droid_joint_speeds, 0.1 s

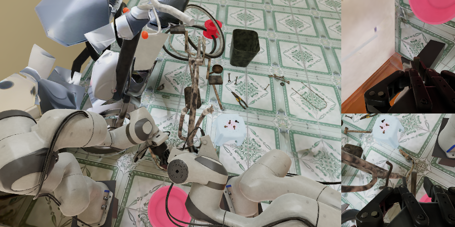R joints 38 -53 48 -154 7 99 -40, 90 -149 574, 36 -37 -85, -92 -29 -27, 38. L joints -61 -11 4 -154 -65 122 80, 76 -19 484, -62 -45 -65, 77 -18 -61, 12. Camera -183 11 1424, 53 -3 -85, -4 -100 1

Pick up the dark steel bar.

[0.02, -0.01, 0.00, -0.06, 0.01, 0.05, 0.00, 0.57, 0.00, 0.00, -0.01, 0.00, 0.00, 0.00, 0.00, 1.00]
